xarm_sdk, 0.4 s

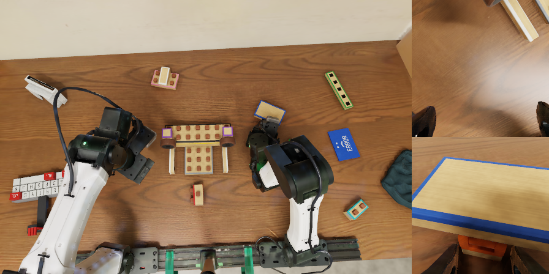R 420 -220 12, 87 -28 -40, -31 -95 -1, 40. L 261 194 181, 20 -4 -98, -58 -81 -9, 81. Camera 48 -5 911, 35 0 -94, -4 -100 -1
right.set_servo_cartesian([419.9, -220.4, 12.2, -178.6, -66.2, -19.2])
right.set_gripper_position(368)
left.set_servo_cartesian([261.2, 194.0, 181.5, -174.9, -10.5, -36.6])
left.set_gripper_position(738)

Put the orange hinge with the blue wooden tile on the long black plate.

right.set_servo_cartesian([377.5, -218.5, 43.5, -183.9, -63.4, -9.3])
left.set_servo_cartesian([261.3, 194.0, 181.6, -174.9, -10.5, -36.6])
left.set_gripper_position(743)
